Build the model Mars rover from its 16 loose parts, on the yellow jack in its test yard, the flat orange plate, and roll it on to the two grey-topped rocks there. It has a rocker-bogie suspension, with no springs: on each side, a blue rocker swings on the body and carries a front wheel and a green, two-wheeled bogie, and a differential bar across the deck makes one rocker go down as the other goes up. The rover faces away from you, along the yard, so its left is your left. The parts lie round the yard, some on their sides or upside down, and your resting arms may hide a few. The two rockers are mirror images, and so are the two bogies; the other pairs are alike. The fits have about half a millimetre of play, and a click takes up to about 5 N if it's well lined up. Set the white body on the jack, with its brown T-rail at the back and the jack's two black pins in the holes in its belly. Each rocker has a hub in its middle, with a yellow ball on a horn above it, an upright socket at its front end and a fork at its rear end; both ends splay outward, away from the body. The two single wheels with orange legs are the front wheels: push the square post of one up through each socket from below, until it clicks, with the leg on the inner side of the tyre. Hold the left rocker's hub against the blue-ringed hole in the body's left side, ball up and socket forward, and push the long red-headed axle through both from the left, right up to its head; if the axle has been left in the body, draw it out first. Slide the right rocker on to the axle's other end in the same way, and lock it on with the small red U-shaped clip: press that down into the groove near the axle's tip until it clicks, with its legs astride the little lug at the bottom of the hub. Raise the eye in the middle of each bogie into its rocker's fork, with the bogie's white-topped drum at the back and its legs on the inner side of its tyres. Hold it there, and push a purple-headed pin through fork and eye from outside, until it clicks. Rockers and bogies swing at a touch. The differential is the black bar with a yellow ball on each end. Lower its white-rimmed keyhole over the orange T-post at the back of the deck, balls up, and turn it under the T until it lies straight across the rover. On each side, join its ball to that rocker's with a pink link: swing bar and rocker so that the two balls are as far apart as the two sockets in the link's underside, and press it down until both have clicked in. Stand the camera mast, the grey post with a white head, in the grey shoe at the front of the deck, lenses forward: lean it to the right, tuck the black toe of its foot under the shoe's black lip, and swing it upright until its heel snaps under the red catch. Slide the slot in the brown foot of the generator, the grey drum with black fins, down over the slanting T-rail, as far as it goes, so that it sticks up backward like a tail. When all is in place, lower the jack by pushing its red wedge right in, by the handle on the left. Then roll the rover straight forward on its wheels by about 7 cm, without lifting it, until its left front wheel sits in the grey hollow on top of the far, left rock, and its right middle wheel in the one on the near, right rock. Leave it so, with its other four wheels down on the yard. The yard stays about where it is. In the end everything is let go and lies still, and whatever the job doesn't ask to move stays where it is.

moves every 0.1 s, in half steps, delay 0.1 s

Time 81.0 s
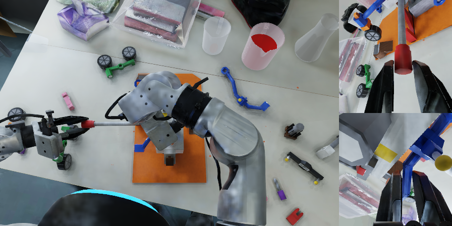C568 R488643304500595532418518446010e526591273 L456644297584539537499570429018e407610242

L500504498
L500504498
hold
hold
hold
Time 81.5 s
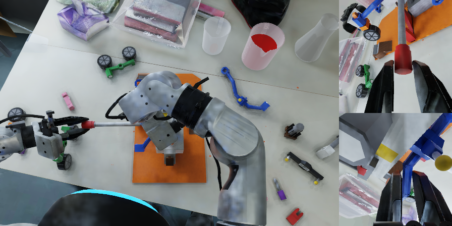C568 R488643304500595532418518446010e526591273 L456644297584539537498570429018e407610242

L500504498
L502504498500496502490
hold
hold
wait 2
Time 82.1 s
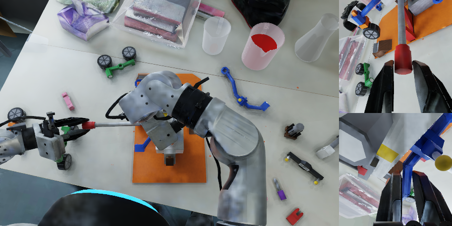C568 R488643304500595532418518446010e526591273 L456645297583539539500570429018e406610241

L506500499
L510500499
L512500498
L510502499
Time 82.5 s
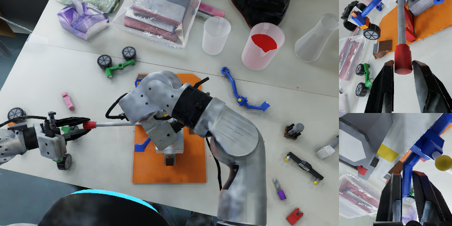C568 R488643304500595532418518446010e526591273 L456644297583540539500570429018e406610241

L512502496
L500500500500500500490
L500500500
hold
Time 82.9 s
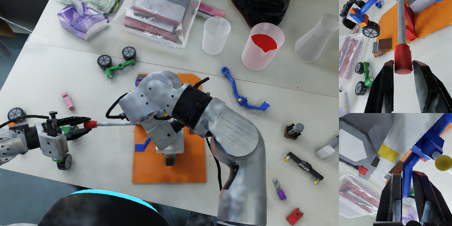C568 R488643304500595532418518447010e526591273 L456645298582541540499570429018e406610242

hold
hold
hold
L501498496500500500490
L501496494500502502490
